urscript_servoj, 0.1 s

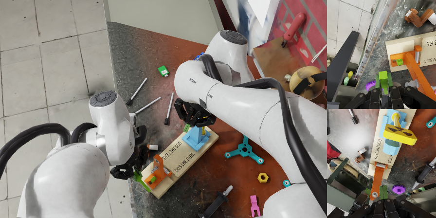R joints 7 2 -4 -127 22 121 29, 500 -138 217, -11 31 -94, -62 -77 -18, 1. L joints -3 10 -17 -133 -11 131 -38, 431 37 112, -24 -12 -96, 46 -89 0, 15. Camera 2 62 1208, 50 -13 -86, -25 -97 0
servoj([0.1173, 0.0321, -0.0719, -2.2080, 0.3776, 2.1043, 0.5082]) # right
rq_move(253) # right
servoj([-0.0519, 0.1743, -0.2904, -2.3136, -0.1907, 2.2892, -0.6591]) # left
rq_move(211) # left

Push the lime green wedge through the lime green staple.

servoj([0.1102, 0.0192, -0.0784, -2.2646, 0.4250, 2.1434, 0.5586]) # right
rq_move(251) # right
servoj([-0.0551, 0.2884, -0.2742, -2.2072, -0.1578, 2.2967, -0.6919]) # left
rq_move(255) # left
